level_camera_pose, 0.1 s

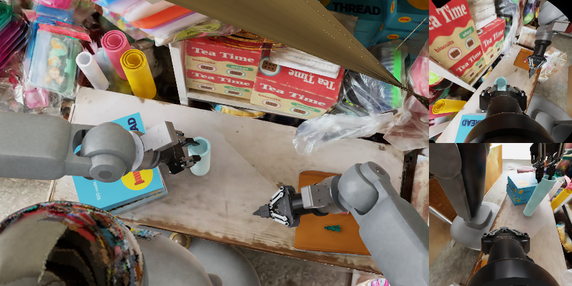R 96 1242 125, -66 75 -8, -11 1 99, 1. L -35 1143 253, 50 84 19, 35 0 -94, 29. Camera 1334, 0 97 23, 100 0 0
R524810281434575492489501599001 L491786313550584519535500406029

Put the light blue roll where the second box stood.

R524810281434575492489501599002 L492791311551584518533500406019
